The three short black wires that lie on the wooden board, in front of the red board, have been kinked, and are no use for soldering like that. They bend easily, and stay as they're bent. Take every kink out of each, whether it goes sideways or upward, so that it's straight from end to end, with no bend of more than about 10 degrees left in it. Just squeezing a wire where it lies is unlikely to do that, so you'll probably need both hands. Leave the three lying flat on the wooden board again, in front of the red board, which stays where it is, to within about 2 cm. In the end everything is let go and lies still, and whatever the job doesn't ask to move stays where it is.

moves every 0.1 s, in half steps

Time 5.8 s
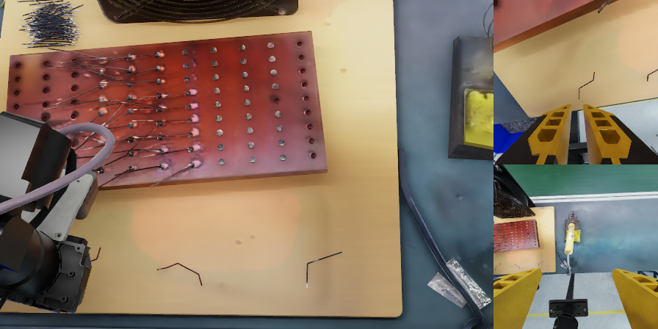C573 R551641293504587550600499494094 L440710282499600500597501476015

hold
hold
hold
L504504499
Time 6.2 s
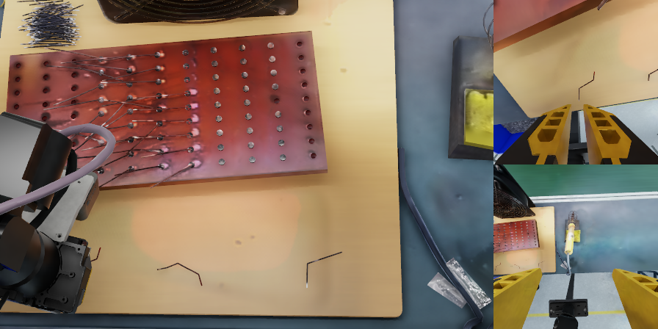C573 R551641293504587550600499494094 L440711282499600500597501476015

L504506499498502501500
L504510499
L502512499
L501512497500502500500
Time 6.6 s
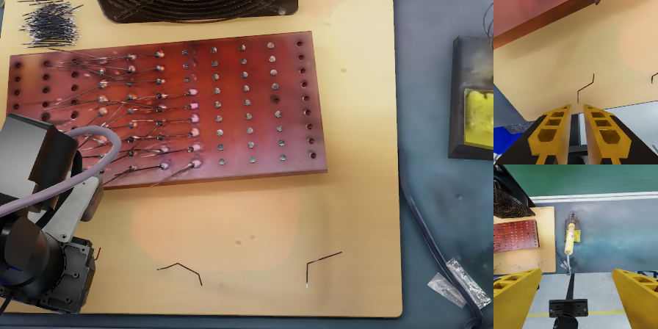C573 R551641293504587550600499494094 L440712282499600499597501475015

L501512497
L501512497
L500512500
L499510498
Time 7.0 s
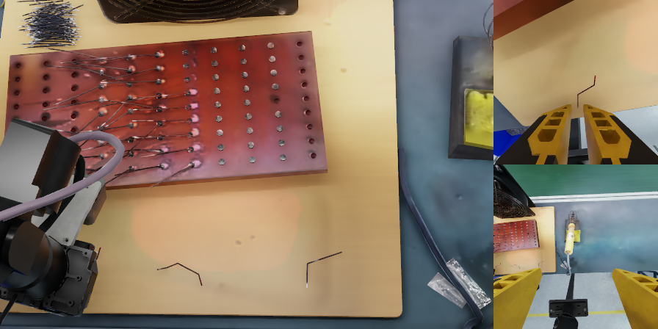C573 R551641293504587550600499494094 L440715281499600499597501474015

L499508498
L500506496
L500508494
L498506494
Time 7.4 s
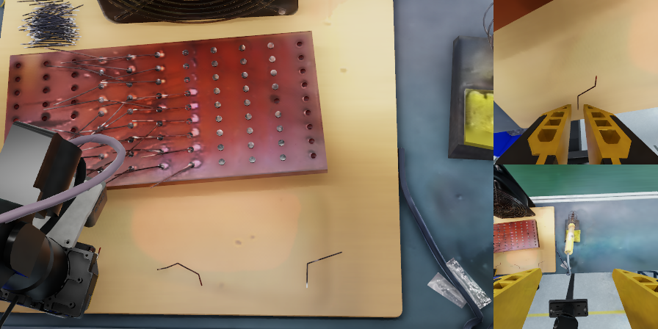C573 R551641293504587550600499494094 L440715281499600499597501474015

L500504494
L500504494
L500504494
L498504494
L498504494
L500504494
L500504494
L500504494
L500504494
L498504494
L500504494
L500504494
R485508499495498508460 L500506494500502500485
R470514500491496516460 L499508492500502500485
R448524502489494523460 L498508490
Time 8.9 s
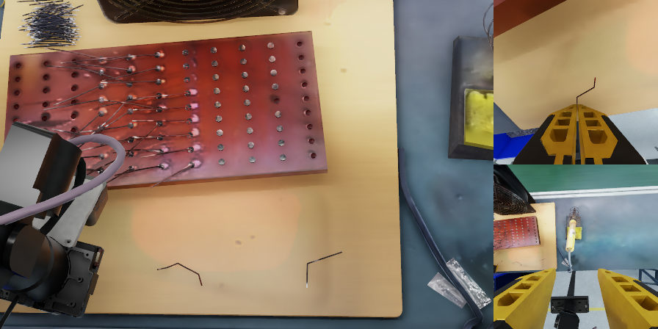C573 R549643292501589546600502495049 L440715282500600501597500474000

R424530509489492528469 L496508489
R436524505492496524481 L496508489
R435530503491500522495 L496508489
R429534503491500521500 L496508489
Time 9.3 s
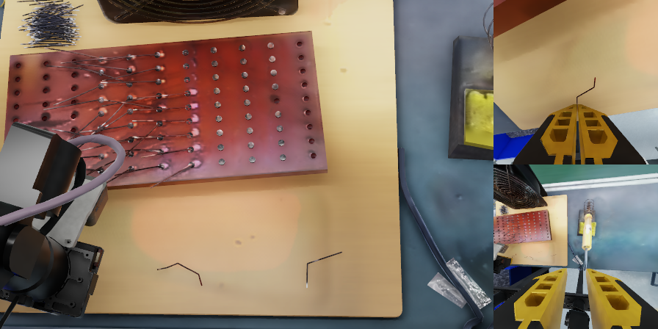C573 R539648293490591541599511500024 L440715282500600501596500474000

R414536504493500522500 L496508489
R437520504498504518500 L496508489
R436520500496504518500 L496504489
R430520500497504520500 L497500491
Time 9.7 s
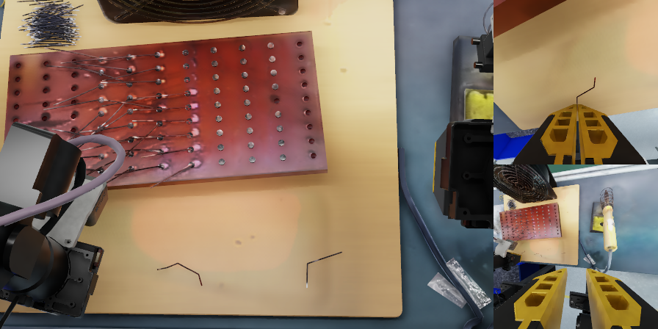C573 R529654293483592536598518501024 L440715282500600501596500474000

R416526499495502521500 L497498491
R437516497496504518500 L497496492
R437516497496504518500 L497492492497500492500
R430522500497504520500 L500486494498500484500
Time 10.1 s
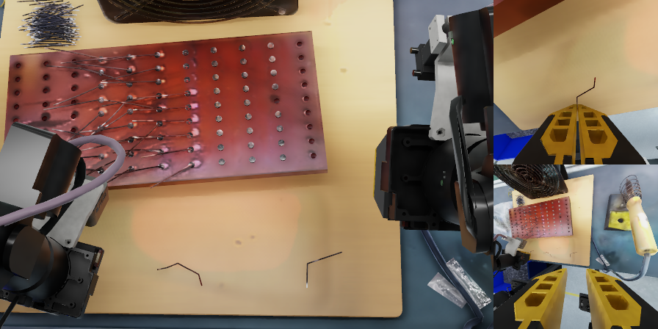C573 R518659294476591533597524502024 L441715281501600500596499473000

R416530497493502522500 L502480495497502475500
R437520496494502517500 L502480495499500479500
R437520497492504518500 L506472500502502476500
R428526501492502520500 L508468504503502473500
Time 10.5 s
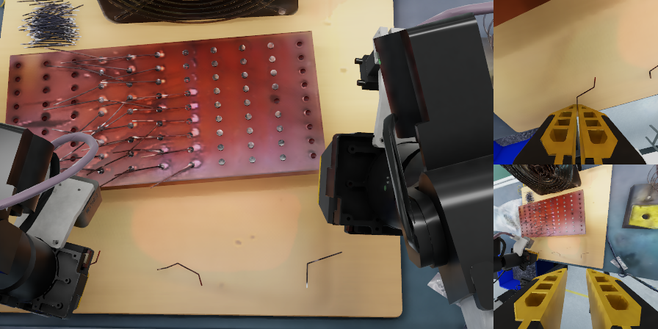C573 R508663294469590532595531503024 L441714280511599498596488473000

R415538499489500521500 L507462506503500469500
R435530498487502517500 L507466508506500475500
R437532496487502516500 L511462513506502475500
R427532499488502519500 L513456517507502472500
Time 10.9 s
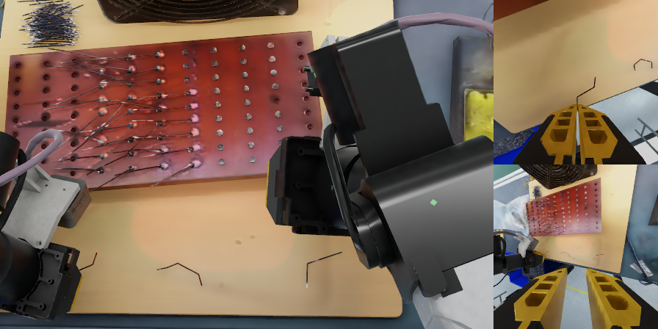C573 R498668294462588528592538503024 L441712279523597495594477473000

R414538498486500520500 L513452523508500469500
R437532496487500516500 L514454531512500474500
R436530494487500516500 L514452531512502474500
R428532497487500517500 L513452529510500471500
